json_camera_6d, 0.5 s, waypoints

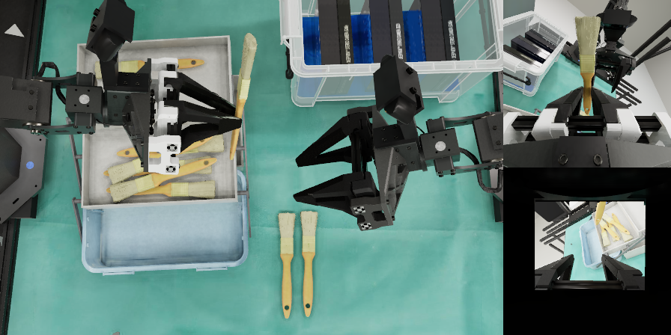R 63 11 568, -91 18 36, 11 -75 66, 48. L -23 -59 539, 98 2 21, 13 71 -69, 12. Camera 799, -2 -18 -98
{"right": {"position": [0.063, 0.011, 0.568], "rotation": [-0.392, -0.640, -0.662, 0.110, -0.746, 0.656], "gripper": 0.048}, "left": {"position": [-0.023, -0.059, 0.539], "rotation": [0.163, -0.705, -0.691, 0.130, 0.709, -0.693], "gripper": 0.012}}

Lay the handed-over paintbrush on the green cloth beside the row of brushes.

{"right": {"position": [0.068, -0.019, 0.555], "rotation": [-0.173, -0.742, -0.648, 0.073, -0.666, 0.743], "gripper": 0.048}, "left": {"position": [0.009, -0.050, 0.539], "rotation": [0.012, -0.769, -0.639, -0.004, 0.639, -0.769], "gripper": 0.000}}
